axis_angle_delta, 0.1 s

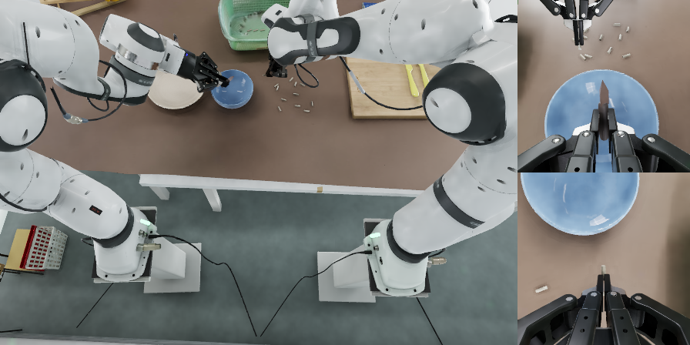R 469 -12 73, 2 31 -95, 98 20 9, 4. L 417 126 88, 7 -76 -65, -100 -10 0, 11. Camera -199 -11 923, 37 2 -93, 5 -100 0

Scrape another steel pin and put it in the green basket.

right position: -2.9 2.4 1.7; rotation: 0.94 0.32 -0.13 5.7; gripper: 0.0
left position: 0.0 0.0 0.0; gripper: 0.0
